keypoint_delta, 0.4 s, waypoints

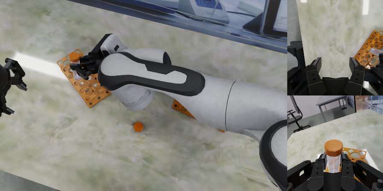R -219 739 413, -87 43 25, 39 27 88, 27. L -327 597 233, 0 100 1, 33 -1 94, 58. Camera 872, 0 93 37, 100 0 0

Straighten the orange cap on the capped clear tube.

R496510489513510524491490480 L500500500499500496501500504
